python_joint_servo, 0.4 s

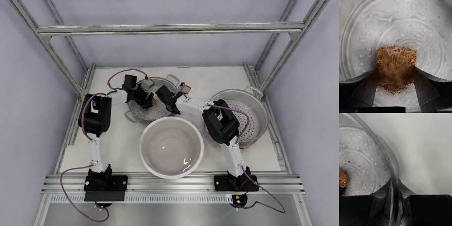R joints 42 124 91 -35 35 66, 400 -31 54, 62 -21 -76, -46 -88 -13, 9. L joints -13 121 77 -9 27 24, 465 138 27, 43 -56 -71, -74 -67 8, 64. Camera -165 -16 953, 51 2 -86, 1 -100 -2
right.servo_j([0.739, 2.166, 1.590, -0.608, 0.610, 1.152])
right.gripper.move(0.009)
left.servo_j([-0.229, 2.108, 1.350, -0.151, 0.473, 0.424])
left.gripper.move(0.064)

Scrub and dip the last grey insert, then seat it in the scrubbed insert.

right.gripper.move(0.000)
left.servo_j([-0.273, 2.295, 1.650, -0.289, 0.385, 0.357])
left.gripper.move(0.024)
